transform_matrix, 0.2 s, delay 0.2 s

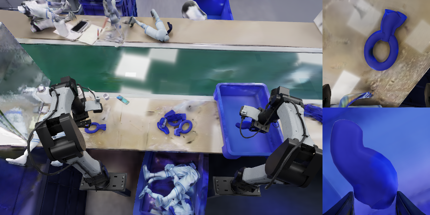R 258 -388 138, 9 7 -99, 91 -41 6, 44. L 280 430 114, 0 1 -100, -91 -40 -1, 97. Camera -107 48 922, 50 1 -87, 3 -100 1
right matrix: 0.404 0.910 0.094 0.258 0.909 -0.411 0.073 -0.388 0.105 0.056 -0.993 0.138; gripper: 0.044
left matrix: 0.404 -0.915 0.002 0.280 -0.915 -0.404 0.009 0.430 -0.008 -0.006 -1.000 0.114; gripper: 0.097

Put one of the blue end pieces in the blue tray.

right matrix: 0.390 0.919 0.055 0.250 0.911 -0.394 0.125 -0.397 0.137 0.001 -0.991 0.071; gripper: 0.000
left gripper: 0.098
